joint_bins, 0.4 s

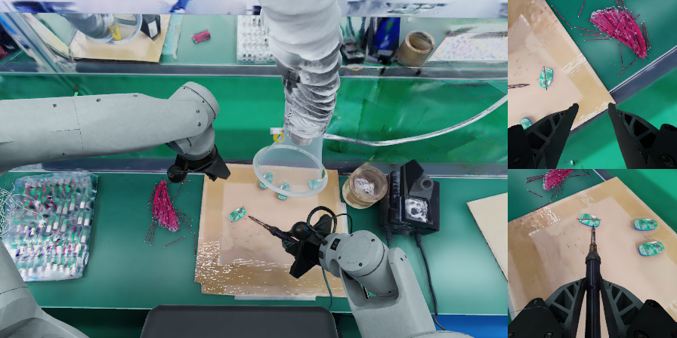R joints -127 -68 87 -137 -32 44 62, 227 -83 68, 29 49 -82, 84 -54 -2, 18. L joints -10 -53 31 -106 36 -50 -46, 367 107 126, 0 0 -100, 58 81 0, 43. Camera 110 -11 840, 35 1 -94, 2 -100 0

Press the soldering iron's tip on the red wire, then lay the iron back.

133 136 118 124 121 139 129 0 128 128 128 128 128 128 128 137
